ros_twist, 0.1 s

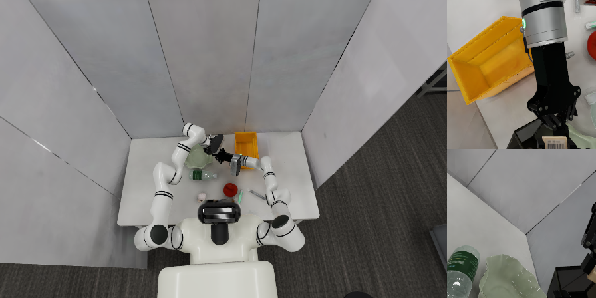R 497 28 174, 41 86 -30, 69 -8 72, 2. L 502 34 237, 23 -22 -95, -81 50 -31, 29. Camera -120 -20 1400, 47 -1 -88, -4 -100 -1

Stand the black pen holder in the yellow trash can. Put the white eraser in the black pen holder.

right_twist: {linear: {x: 0.006, y: -0.010, z: 0.005}, angular: {x: 0.00, y: 0.00, z: 0.00}}
right_gripper: {position: 0.000}
left_twist: {linear: {x: 0.009, y: 0.000, z: -0.032}, angular: {x: 0.00, y: 0.00, z: 0.00}}
left_gripper: {position: 0.000}
